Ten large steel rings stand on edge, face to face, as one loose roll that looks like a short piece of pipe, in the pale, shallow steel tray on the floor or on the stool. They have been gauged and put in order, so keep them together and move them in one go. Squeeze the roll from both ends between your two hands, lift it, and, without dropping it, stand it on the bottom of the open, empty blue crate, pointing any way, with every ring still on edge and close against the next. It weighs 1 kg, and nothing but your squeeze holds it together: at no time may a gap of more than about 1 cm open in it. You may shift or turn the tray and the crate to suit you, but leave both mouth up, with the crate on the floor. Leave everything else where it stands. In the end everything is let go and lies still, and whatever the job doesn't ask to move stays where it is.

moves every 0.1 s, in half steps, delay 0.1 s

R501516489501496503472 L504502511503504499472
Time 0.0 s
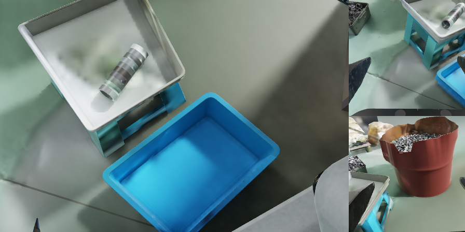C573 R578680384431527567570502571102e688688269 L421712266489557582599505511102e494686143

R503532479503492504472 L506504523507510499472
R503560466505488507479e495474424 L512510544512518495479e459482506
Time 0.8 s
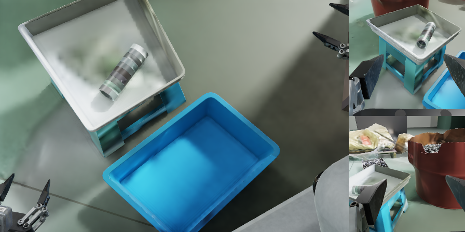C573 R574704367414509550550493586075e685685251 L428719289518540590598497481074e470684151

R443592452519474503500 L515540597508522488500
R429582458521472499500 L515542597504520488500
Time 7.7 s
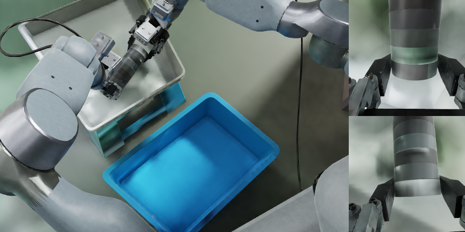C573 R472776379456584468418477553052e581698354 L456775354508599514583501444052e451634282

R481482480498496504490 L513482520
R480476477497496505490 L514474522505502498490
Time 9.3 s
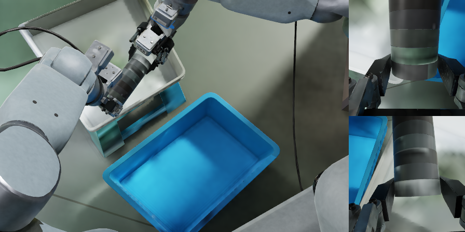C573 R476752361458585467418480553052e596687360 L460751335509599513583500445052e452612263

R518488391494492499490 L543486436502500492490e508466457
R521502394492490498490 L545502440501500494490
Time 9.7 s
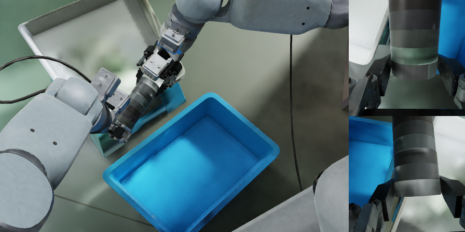C573 R482753343462586465416483552052e602687361 L467752318513599511584495446052e452607254

R526530415492492498490 L550528462503500490490
R528538425492492498490 L550536471503498490490
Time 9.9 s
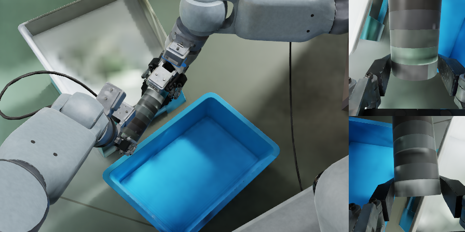C573 R485756337463586464415485551052e604689360 L470756312514599509584493447052e450608253

R530544426491492496490 L553544475501498489490
R528548434491492496490 L552546481503498490490
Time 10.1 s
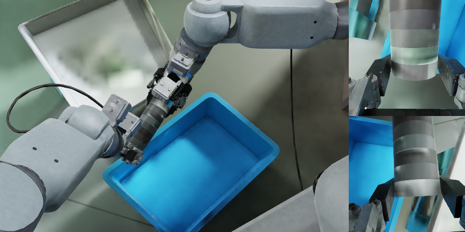C573 R489761333465586462415488551052e606691359 L474761307516598508585491448052e448610254

R528550438493492496490 L549548486503498490490
R528550443492492498490 L550550494503498490490
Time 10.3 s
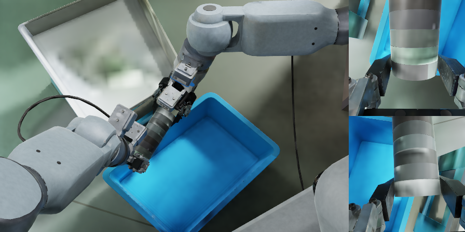C573 R491765330467586461414490551052e607693359 L477765304517598508585489448052e447613256

R528552447490492497490 L550552498503498490490
R527552451491492496490 L548552502503498490490e476558526
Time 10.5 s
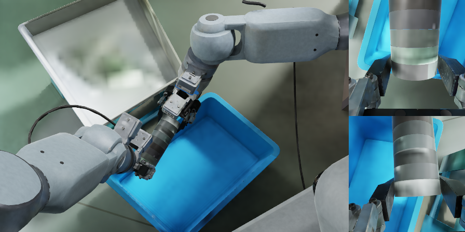C573 R496773326469586460414492550052e609696357 L481773300520598506585486450052e444619259

R526552452491492496490 L547552505503498490490e477562524
R523552458492494498490 L546552511504498491490
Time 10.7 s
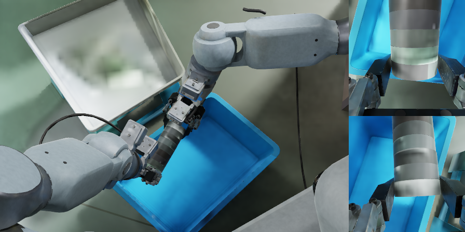C573 R499779324472586458413495549052e610698356 L485779298522597505585483451052e442625262

R523552458492494498490 L545552513504500491490
R521548457492494498490 L543548512504500491490
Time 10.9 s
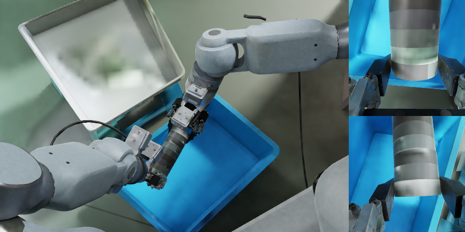C573 R501784323473586457412496548052e611700356 L487784296524597505585481451052e441630264

R519542458492494498490 L540542513504498493490
R514532458492494498490 L538532514505498494490
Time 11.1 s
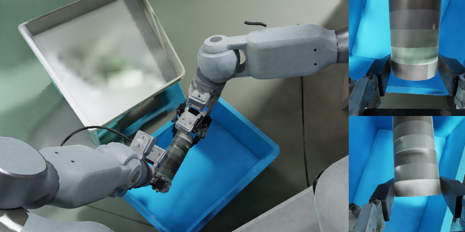C573 R505791321475586456412499547052e612702354 L491791294526596503585479452052e440636268

R511526459492494498490e503528486 L535526515505500494490e490542506
R506516461493496501490e503524486 L528516516505500494490e489530499
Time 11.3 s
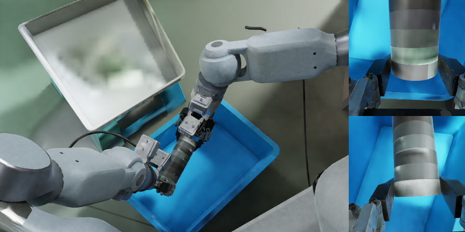C573 R508795319477586455412501547052e613704354 L494795293527596503585477453052e440641270

R502506461494496504490 L522508513507500495490
R496496467494496504490 L516498521508500497490
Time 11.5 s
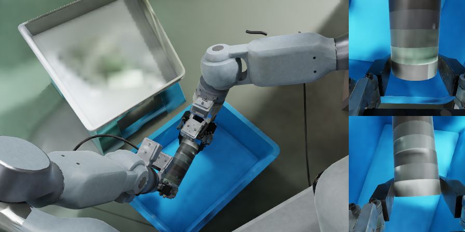C573 R509798318478586455412502547052e613706352 L495797291528596502585476453052e439644270

R493490470495496502490 L515492523506500496490
R492488471495496502490 L512490526506500496490
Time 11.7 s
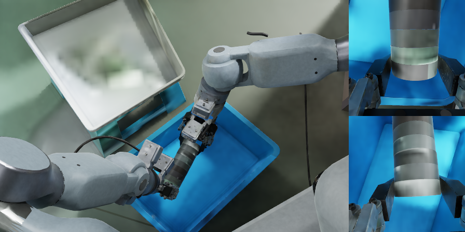C573 R509798318478586455412502547052e614706352 L496798291528596503585477453052e439645270

R491488473495496502490 L512490526506500496490
R491488473494496504490 L512490526506500496490
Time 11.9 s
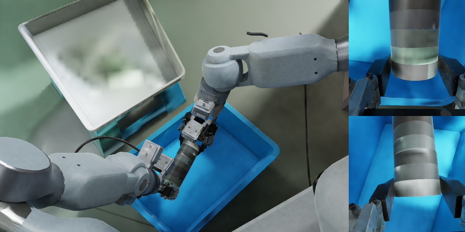C573 R510799318478586455412502547052e614706352 L496798291528596503585476453052e439645270

R491488473496496504490 L512490526506500496490
R491488473496496504490 L509490527506500496490
R491488473495496502490 L511490528506500496490
R489488472495496502490 L509490527505500498490
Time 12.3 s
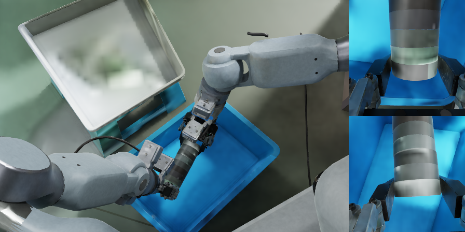C573 R510799318478586455412502547052e614706352 L496798291528596503585476453052e439645270

R489488472494496504490 L509490527505500498490
R488488474494496504490 L509490527508500497490
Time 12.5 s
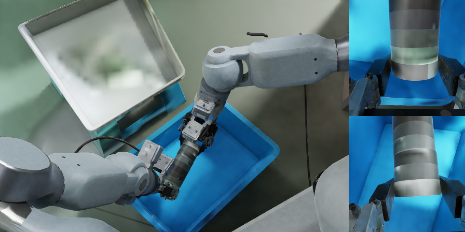C573 R510799317478586455412502547052e614706352 L496798291529596502585476453052e439645270

R490488475494496504490 L509490527508500497490
R490488475496496504490 L511490528508500497490
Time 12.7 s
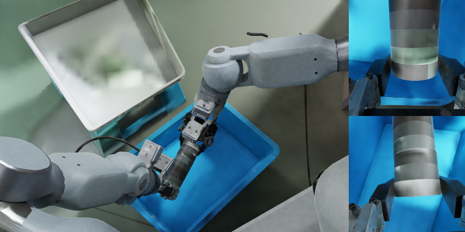C573 R510799318478586455412502547052e614706352 L496798291528596502585476453052e439645270

R489488472495496502490 L511490528506500496490
R491488473495496502490 L512490526506500496490
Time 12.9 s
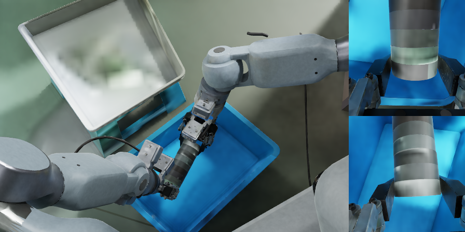C573 R510799318478586455412502547052e614706352 L496798291528596503585476453052e438645270

R490498471494496504490 L511500528506500496490
R488510470494496504490 L510512529508500497490
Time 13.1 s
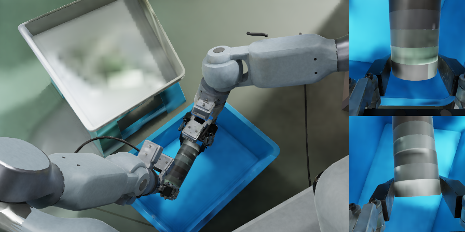C573 R510799318478586455412502547052e614706352 L496798291529596503585476453052e438645270

R488528470494496504490 L510530529508500497490
R488540470494496504490 L512542530507500499490
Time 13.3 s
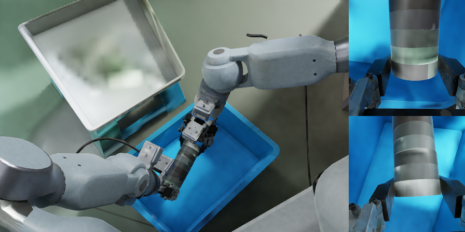C573 R510800317478586454412502547052e614707352 L496800291529596503585476453052e438647271

R488552470494496504490 L511554532505500498490
R486558469494496504490 L513560533506500496490
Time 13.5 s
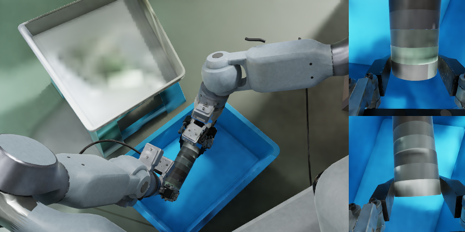C573 R510807317478586454412502547052e612710350 L496807291528596502585476453052e439653273

R486562471494496504490 L511564532508500497490e502568510
R486562469494496504490 L513566533508500497490e505570509
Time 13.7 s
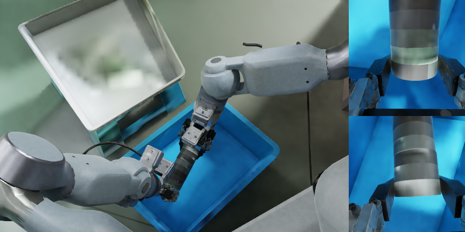C573 R510814317478586454411502547052e610712349 L496814291528596502585476453052e440659275

R486562471494498504490e475542470 L513564533506500496490
R486564471495498502490e474544467 L513564533506500496490
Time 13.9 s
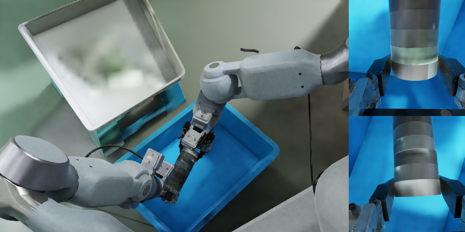C573 R510821317478586454411501546052e608715347 L496821290528596502585476453052e440666276

R484558470494498504490 L510560534508500497490
R483552471494498504490 L513554533508500497490
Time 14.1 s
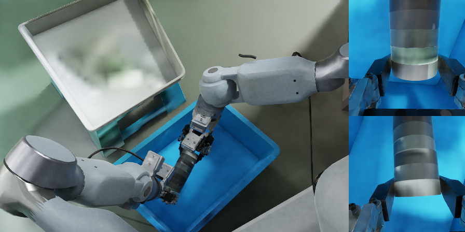C573 R509829317478586455411502546052e606719344 L496828290528596502585476453052e442673278

R486540473494498504490 L513542533506500496490
R486532475495498502490 L512534530506500496490
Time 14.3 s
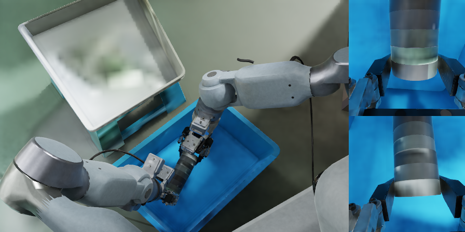C573 R509835317478586454412502547052e604722342 L496834290528596502585476454052e443678278

R486524478 L510524529506500496490e524518523
R487518480 L509518527506500496490e526512529
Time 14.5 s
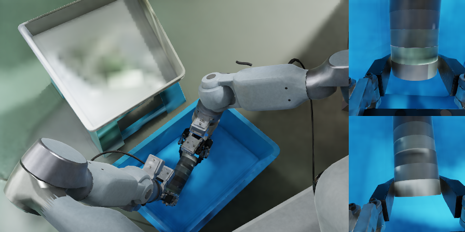C573 R510838317478586454412502547052e603723341 L496838290528596502585476454052e445681279

R489510481 L507510521
R492508485496498503490 L505508518
